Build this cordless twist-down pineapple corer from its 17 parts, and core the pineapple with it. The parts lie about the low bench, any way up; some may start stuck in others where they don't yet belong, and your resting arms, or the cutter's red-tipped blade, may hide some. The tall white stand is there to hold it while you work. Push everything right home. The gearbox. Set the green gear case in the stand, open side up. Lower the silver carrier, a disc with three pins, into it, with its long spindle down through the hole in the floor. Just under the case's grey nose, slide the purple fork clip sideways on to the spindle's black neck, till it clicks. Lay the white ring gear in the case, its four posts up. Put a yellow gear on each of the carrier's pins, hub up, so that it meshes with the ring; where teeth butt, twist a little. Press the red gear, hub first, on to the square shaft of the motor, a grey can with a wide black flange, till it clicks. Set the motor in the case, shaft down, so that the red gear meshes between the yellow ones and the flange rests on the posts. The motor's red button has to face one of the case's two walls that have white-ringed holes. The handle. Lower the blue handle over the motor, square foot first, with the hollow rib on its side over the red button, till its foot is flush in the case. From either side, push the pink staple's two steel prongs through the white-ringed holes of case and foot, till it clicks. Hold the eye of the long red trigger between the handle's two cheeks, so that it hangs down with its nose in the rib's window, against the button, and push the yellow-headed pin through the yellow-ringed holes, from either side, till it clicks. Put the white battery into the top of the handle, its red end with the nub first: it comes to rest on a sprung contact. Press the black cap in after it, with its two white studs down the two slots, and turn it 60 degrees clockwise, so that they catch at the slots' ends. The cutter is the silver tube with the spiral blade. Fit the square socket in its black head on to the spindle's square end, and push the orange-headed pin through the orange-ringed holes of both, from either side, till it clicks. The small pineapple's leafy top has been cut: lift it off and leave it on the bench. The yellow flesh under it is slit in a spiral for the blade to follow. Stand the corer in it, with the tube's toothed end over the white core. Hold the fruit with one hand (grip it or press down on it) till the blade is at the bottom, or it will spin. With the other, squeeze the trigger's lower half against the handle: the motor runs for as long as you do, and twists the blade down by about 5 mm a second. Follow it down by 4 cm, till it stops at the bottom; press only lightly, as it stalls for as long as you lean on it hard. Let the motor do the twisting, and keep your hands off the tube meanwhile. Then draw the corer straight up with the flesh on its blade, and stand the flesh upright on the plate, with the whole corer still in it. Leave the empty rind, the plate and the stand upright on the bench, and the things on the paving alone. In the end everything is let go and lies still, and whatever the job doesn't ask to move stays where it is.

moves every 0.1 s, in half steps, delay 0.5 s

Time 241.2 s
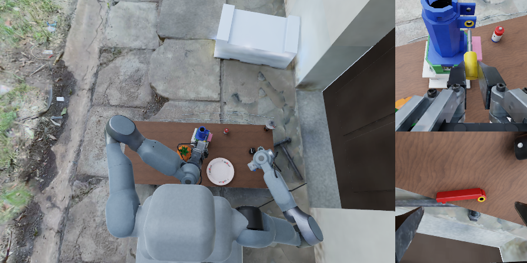C573 R608834315535589529453490588098e612753214 L503796325524569568595498468013e417708316

R506504497e476524487
R496506497
hold
hold
hold
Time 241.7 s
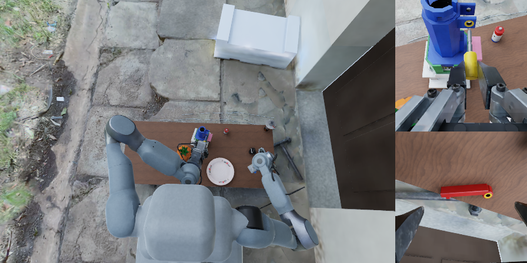C573 R611834314540586531450492586098e608756210 L503796325524569568595498468013e417708316

R504510503
R509520507
R516530512e472528500
R516532514e464536499
R513530510
R513518510
R509514509e472524500
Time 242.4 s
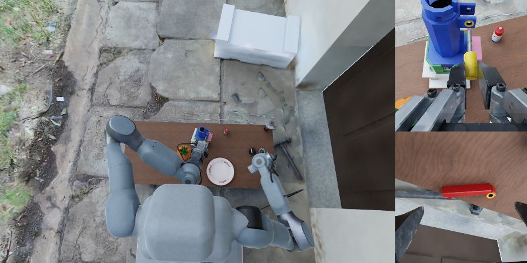C573 R612836314540587531450492587098e605760209 L503796325524569568595498468013e417708316

R505514507e466530498
R503514506
R509510509
R505508507e476520501
R505510505e470524500
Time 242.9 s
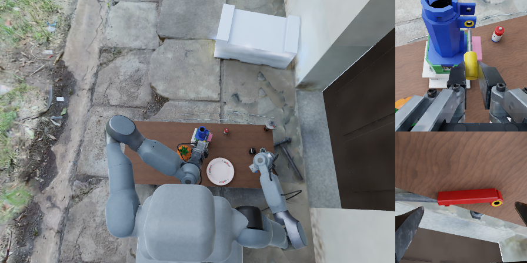C573 R615842316540586530450493586098e600765209 L503796325524569568595498468013e417708316

R503512506
R505504505
R501500506
R499498504
hold
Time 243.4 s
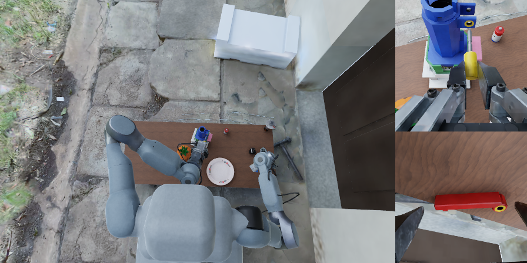C573 R616846317539587530450492586098e595769209 L503796325524569568595498468013e417708316

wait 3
R500500502500498500466
R500500502500498500466
R500498502500500500475
R502498502500500500488
R502498502500500500488
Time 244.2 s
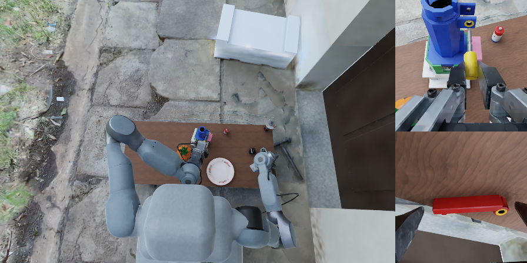C573 R617847317540587530450492587098e593770209 L503796325524569568595498468013e417708316

R500500500500500500488
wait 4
R502488500
R502476500
R500456500
R498444498500500502490e494504497
R491452493500506512490e492506497
R482470488501512522490
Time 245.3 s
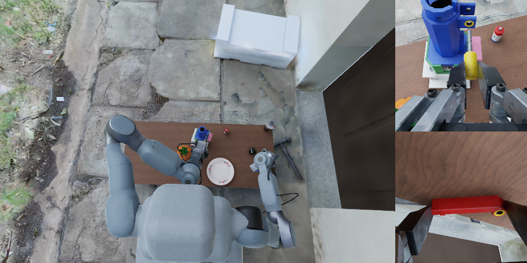C573 R617846318539587530450492586077e593770209 L503796325524569568595498468013e417708316

R478486483499514526490
R473496479498514532490
R473500475498516534490e525480491
R479500474498518532490e538466485
R484502472496516529490
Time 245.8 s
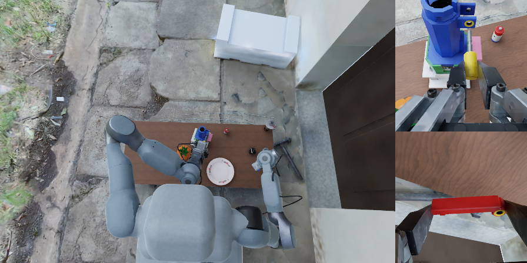C573 R614837316533590528454489588077e593770209 L503796325524569568595498468013e417708316

R478504470496516533490
R476504471498518532490e530468478
R476504471498518532490e541456475
R482504468494516531490
R478506469494516533490
